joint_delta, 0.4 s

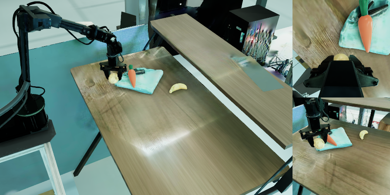R joints 12 13 19 1 57 -49, 308 66 67, 0 1 -100, 86 -51 0, 35. Camera 60 -797 692, 31 71 -63, 92 -40 0

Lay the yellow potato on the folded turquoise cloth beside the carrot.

R502495497499504503465
